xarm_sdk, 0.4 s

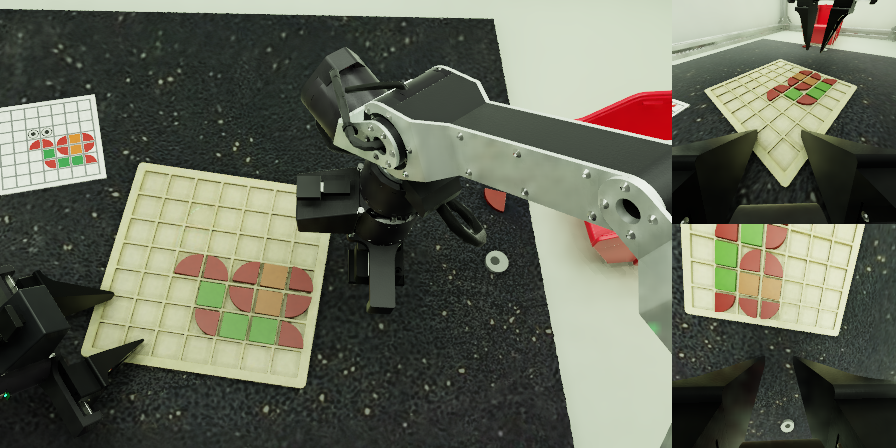R 292 -105 46, 3 2 -100, 100 -6 3, 34. L 239 133 14, 47 -66 -58, -83 -55 -5, 53. Camera 9 3 691, 44 -11 -89, -5 -99 10
right.set_servo_cartesian([292.0, -104.8, 45.7, 178.4, -1.3, 86.5])
right.set_gripper_position(331)
left.set_servo_cartesian([238.8, 133.2, 14.3, -174.9, -54.4, -60.7])
left.set_gripper_position(517)

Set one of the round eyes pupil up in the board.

right.set_servo_cartesian([299.1, -174.5, 49.1, 178.3, -0.8, 87.0])
right.set_gripper_position(334)
left.set_servo_cartesian([222.5, 145.2, -7.5, -179.1, -48.6, -55.8])
left.set_gripper_position(507)
